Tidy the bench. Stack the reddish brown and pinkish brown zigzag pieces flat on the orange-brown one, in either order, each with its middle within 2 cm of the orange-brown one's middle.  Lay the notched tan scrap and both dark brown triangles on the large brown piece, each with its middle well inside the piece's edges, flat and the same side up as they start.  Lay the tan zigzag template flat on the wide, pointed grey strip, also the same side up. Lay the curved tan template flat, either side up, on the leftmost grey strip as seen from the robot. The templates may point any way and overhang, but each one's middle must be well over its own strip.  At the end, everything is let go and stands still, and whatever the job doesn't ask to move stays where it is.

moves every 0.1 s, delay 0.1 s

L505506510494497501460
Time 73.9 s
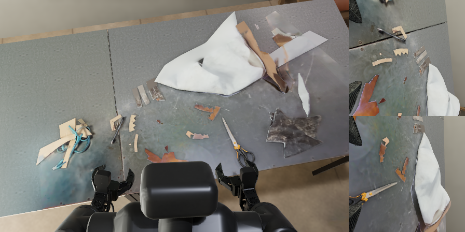C568 R557790319490556583599499512095e569721186 L444795316512559580599502483095e431724187

L511513521489494502460
L518510534489493501460e505553548
L519512535488493500460e508554559
L513505527494497500468
L512507527494495499479
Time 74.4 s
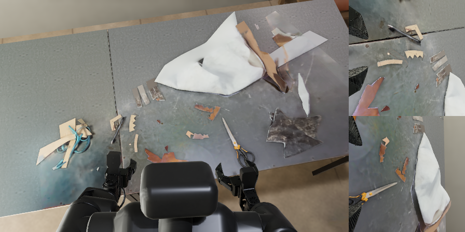C568 R557790319490556583599499512095e569721186 L448804324503575566600502493046e434741203

L511520522488493500489
L513511523492495499500e516524549
L510508522494496499500e507517542
L503514516492496500500
L506512517493496499500
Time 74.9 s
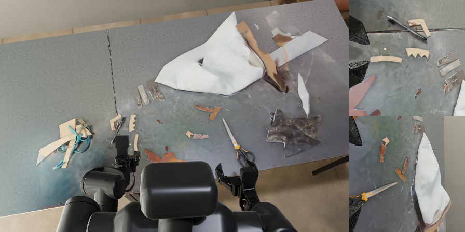C568 R557790319490556583599499512095e569721186 L452812332498585552600502502030e441752223

L503509514494496500500
L501506510496498500500
L501506508497498500500
L502506506498498500500
L501506506498499499500
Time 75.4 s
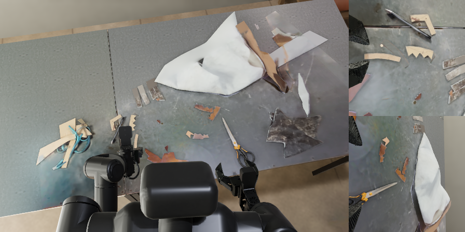C568 R557790319490556583599499512095e569721186 L454816336496589545600502507030e442755236

L502505505498499499500
L501506505497498500500
L502506505497498500500
L501503505
L500501504e492500504
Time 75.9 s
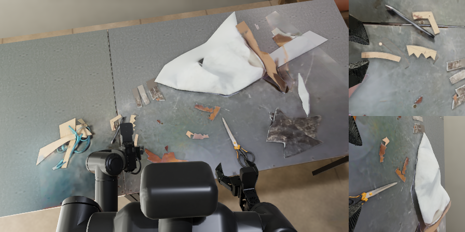C568 R557790319490556583599499512095e569721186 L455819338495591540600501509030e442756240

Le492500502
L498501501
hold
hold
hold
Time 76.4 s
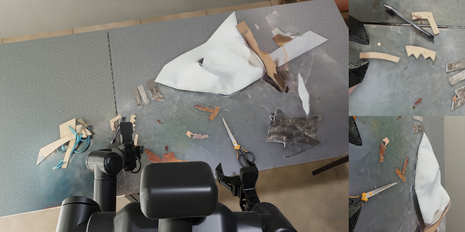C568 R557790319490556583599499512095e569721186 L454820339495591540600501509030e440756241

hold
hold
hold
L500505502
L500510503
L500511502
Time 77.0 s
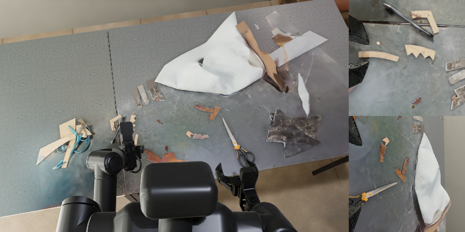C568 R557790319490556583599499512095e569721186 L455821339495591541600501510030e439756242

L500507501e483499503
L500506501e480498504
L497508502
L500507502
L500505502
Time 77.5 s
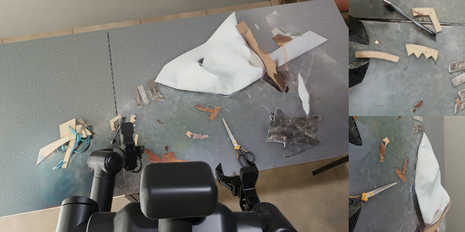C568 R557790319490556583599499512095e569721186 L455825340495591540600501509030e433755243

L499505502e481497505
L499504501e478497506
L497504501
L501502500500500500470
L500502499500499500470
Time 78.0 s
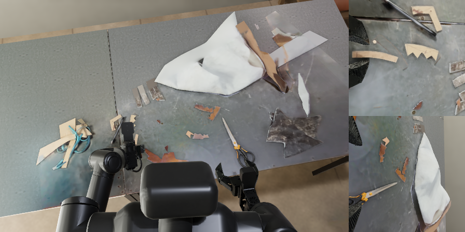C568 R557790319490556583599499512095e569721186 L454826342495591541600501510026e428755245

L501502498499500500478
L501503496499500500486e496499501
L501503496499500500486e495499500
L500503497499501500486
L500503497
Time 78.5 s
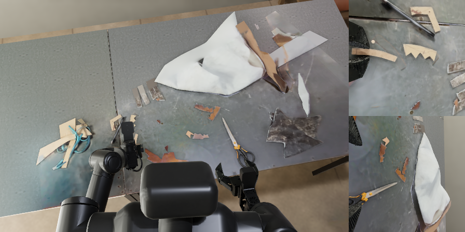C568 R557790319490556583599499512095e569721186 L455826342495591541599501510015e427754245

L500503497
L500503497
L500503497
L500503497
L500503497
L500503497
L500503497
L500503497
L500503497
L500503497
L500503497
L500503497
L500497497
L500492497
L500485501
L501481505e492498507
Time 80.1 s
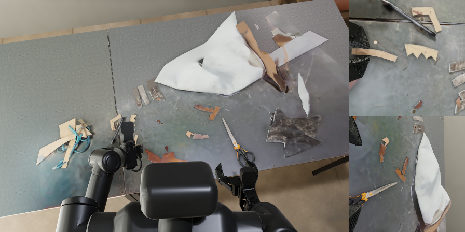C568 R557790319490556583599499512095e569721186 L454824341495592540600502509015e427754245

L501486506e490498507
L498494505
L500498502
L500498502
L500498502
hold
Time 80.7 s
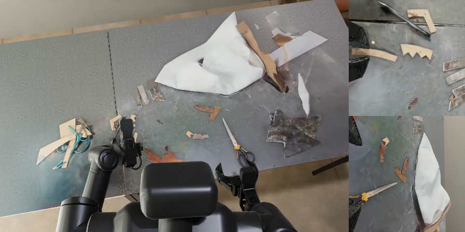C568 R557790319490556583599499512095e569721186 L455820342495591540600501510015e425754248

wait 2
L501498513500497500490
L502497526500495500490
L505496535500493499490
L505497538500493499490e505497535
L506497534501494500490e500495533
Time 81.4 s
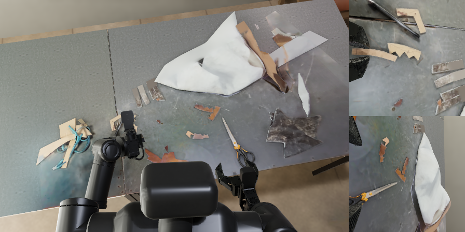C568 R557790319490556583599499512095e569721186 L456819352492592539599501517015e430754256

L503499534501494501490
L506500535500494500490
L506499536500494500490
L506499537500493500490e505488537
L506500537500493499490e503485539
